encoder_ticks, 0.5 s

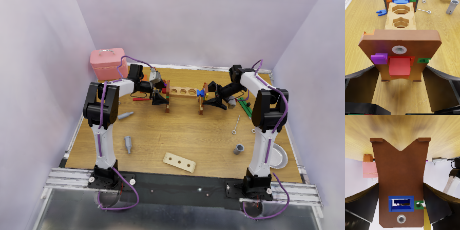R joints 6 127 103 -62 -43 98, 427 -114 106, -2 68 -73, -100 -1 1, 82. L joints -8 119 79 -7 77 46, 422 86 114, 1 -98 -18, -100 -1 0, 82. Camera -171 36 843, 54 2 -84, 6 -100 2
2119,3491,3222,1346,1564,3158,82,1955,3399,2946,1971,2920,2570,82

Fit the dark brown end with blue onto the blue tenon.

2129,3495,3225,1348,1561,3159,41,1956,3399,2946,1971,2920,2570,41
